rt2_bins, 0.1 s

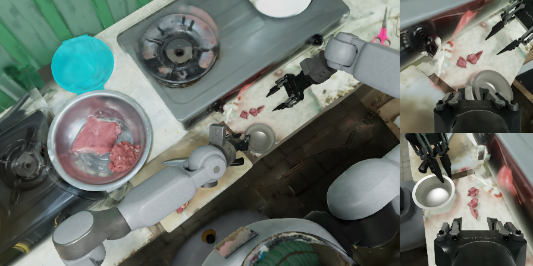R 349 -392 167, 16 55 -82, 96 -28 0, 49. L 315 -258 155, 14 -63 -77, -72 -60 36, 29. Camera 120 57 1386, 22 -16 -96, -58 -81 0

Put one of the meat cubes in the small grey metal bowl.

0 129 131 123 128 128 137 131 130 138 140 128 128 129 169
